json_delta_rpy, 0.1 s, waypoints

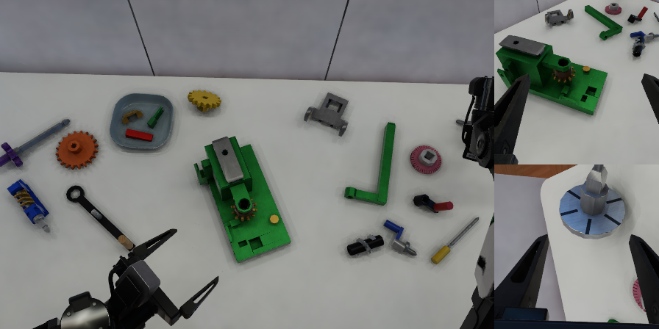R 479 -454 99, 47 -46 -75, -78 18 -60, 70. L 193 95 203, 69 -69 -22, -71 -71 -1, 97. Camera 71 4 894, 38 1 -93, 3 -100 0

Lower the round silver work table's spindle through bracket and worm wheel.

{"right": {"position": {"x": 0.8, "y": -6.5, "z": -6.1}, "rotation": {"roll": 0.3, "pitch": 0.2, "yaw": -0.7}, "grip": 0.73}, "left": {"position": {"x": 0.7, "y": 0.2, "z": 1.0}, "rotation": {"roll": -0.1, "pitch": 0.0, "yaw": 0.2}}}
